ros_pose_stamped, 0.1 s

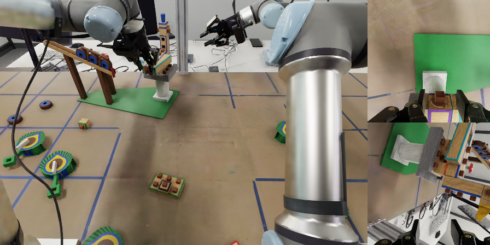R 860 -107 250, 9 87 -49, -17 50 85, 43. L 647 124 221, 29 -8 -95, 27 96 0, 42. Camera -67 -31 587, 74 2 -67, 2 -100 -1
right_pose: {position: {x: 0.8598, y: -0.1067, z: 0.2498}, orientation: {x: -0.051, y: 0.861, z: 0.500, w: 0.084}}
right_gripper: {position: 0.0434}
left_pose: {position: {x: 0.6472, y: 0.1244, z: 0.2214}, orientation: {x: 0.133, y: 0.979, z: -0.022, w: 0.153}}
left_gripper: {position: 0.0420}

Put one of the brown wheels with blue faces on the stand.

right_pose: {position: {x: 0.8597, y: -0.1066, z: 0.2497}, orientation: {x: -0.051, y: 0.861, z: 0.500, w: 0.085}}
right_gripper: {position: 0.0440}
left_pose: {position: {x: 0.6411, y: 0.1265, z: 0.2414}, orientation: {x: 0.133, y: 0.979, z: -0.022, w: 0.156}}
left_gripper: {position: 0.0740}
